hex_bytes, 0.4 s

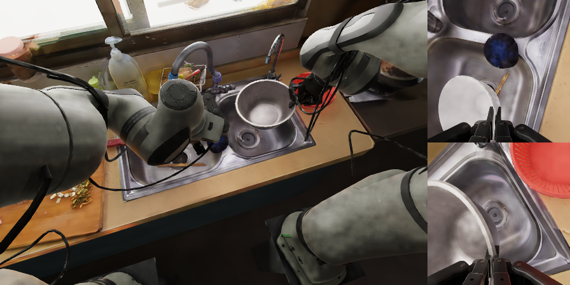R 285 674 512, -28 95 10, 92 30 -23, 5. L -64 672 360, 2 97 23, 48 19 -85, 4. Camera 978, 0 88 47, 100 0 0

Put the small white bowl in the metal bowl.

7B8845ADF85881C874FFD8088068028058047F7FF7
